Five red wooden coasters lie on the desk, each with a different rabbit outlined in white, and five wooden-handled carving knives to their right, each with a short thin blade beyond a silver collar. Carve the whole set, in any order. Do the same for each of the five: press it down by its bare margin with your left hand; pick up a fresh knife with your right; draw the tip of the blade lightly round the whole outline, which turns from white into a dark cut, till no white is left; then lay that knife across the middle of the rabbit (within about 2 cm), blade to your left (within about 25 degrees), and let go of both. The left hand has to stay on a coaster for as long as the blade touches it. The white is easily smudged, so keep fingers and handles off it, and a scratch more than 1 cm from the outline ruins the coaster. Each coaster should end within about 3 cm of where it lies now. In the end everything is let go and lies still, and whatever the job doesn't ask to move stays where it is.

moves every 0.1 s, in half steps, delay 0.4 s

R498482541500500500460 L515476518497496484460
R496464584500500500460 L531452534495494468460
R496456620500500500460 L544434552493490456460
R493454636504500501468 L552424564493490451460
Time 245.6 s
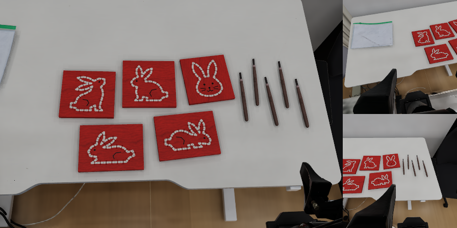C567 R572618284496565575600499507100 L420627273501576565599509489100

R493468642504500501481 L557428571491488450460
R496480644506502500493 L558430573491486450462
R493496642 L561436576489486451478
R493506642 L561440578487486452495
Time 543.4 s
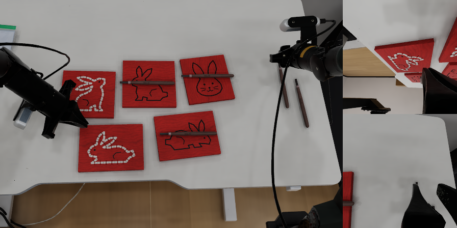C567 R594689379500582557599492512034 L467695320564573476526509596000

R500506500504500505500
R497500503506498504500
R498496505506498504500
R496494508505498502500
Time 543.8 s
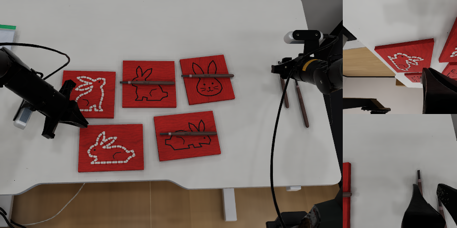C567 R596696373497584554600498508034 L467695320564573476526509596000

R496494508
R496494508
R496494508
R496494508
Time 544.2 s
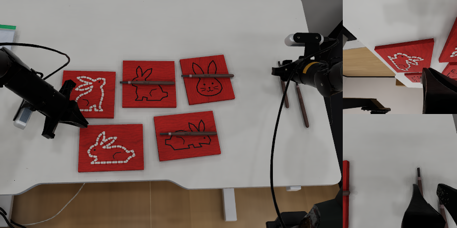C567 R597697372497584554600499508034 L467695320564573476526509596000

R498496505
hold
hold
hold
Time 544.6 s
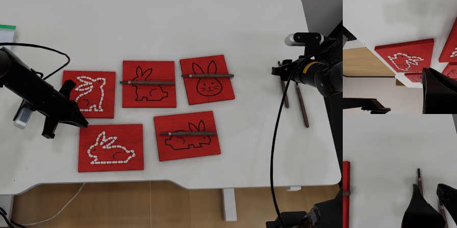C567 R596696373496583555600499508034 L467695320564573476526509596000

hold
R502512512 L501524502
R501524521 L501544502
R502522523 L501546502
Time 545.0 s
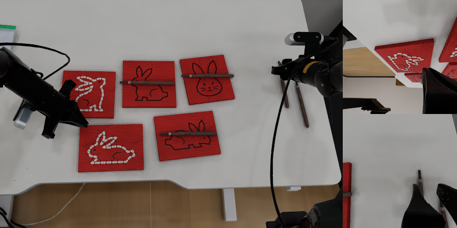C567 R596696373495583556600500509034 L467695320564573476526509596000

R500524525 L497544499
R497522527 L496538501
R497522527 L496534501
R498522518 L496528501
R497522510 L498524501
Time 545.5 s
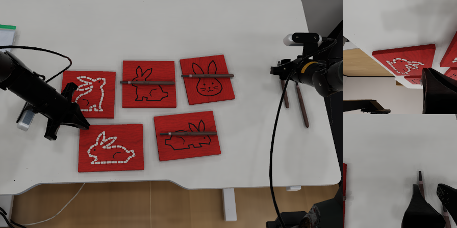C567 R597699375495583556600500508034 L467699320565572475526509596000

R498520505 L498520501
R497518503 L496520499
R498510507 L496516499
R499510509 L496518499
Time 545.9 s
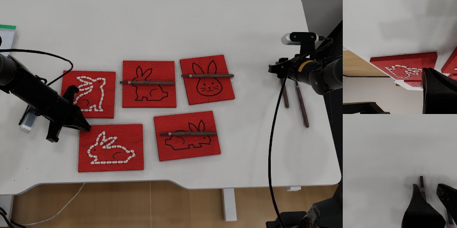C567 R597703378495583556600500508034 L468703320565572475526509596000

R497510510 L496520499
R497506510 L496520499
R497500510 L497516499
R497496510 L497514499
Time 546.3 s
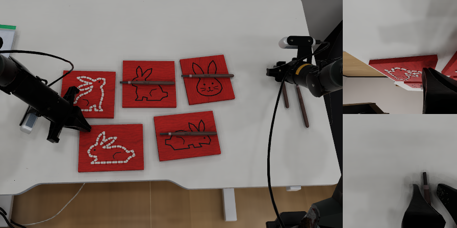C567 R597707377495584555600501508034 L468704320565572476526509596000

R496496508 L496514499
R496498508 L496514499
R496498508 L496514499
R496498508 L496514499
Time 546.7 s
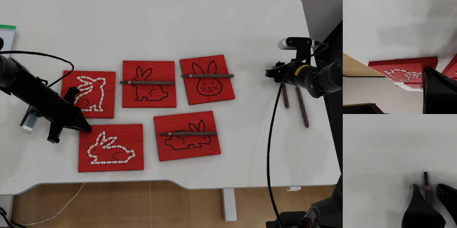C567 R597708378495583555600501508034 L468705320565572476526509596000

R498498505 L496512499
R499498503 L496512499
L497510497
L497510499
L497510499
